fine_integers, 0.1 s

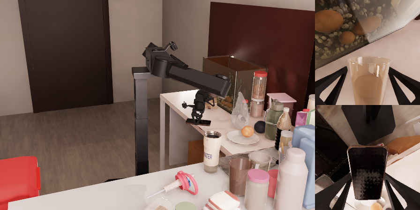R 331 -189 101, -8 4 -100, 41 91 0, 75. L 585 265 47, 50 -14 -86, -26 -96 0, 99. Base. Camera -206 -2019 896, 15 93 -34, 99 -16 0
33118,-18943,10135,-6346,-29880,-284,7464,58475,26456,4658,29327,-3961,8199,9931,0,0,0

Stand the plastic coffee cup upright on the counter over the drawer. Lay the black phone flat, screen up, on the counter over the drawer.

33145,-18920,10153,-6347,-29881,-287,6939,58261,26339,4387,29279,-4029,8150,9374,0,0,0
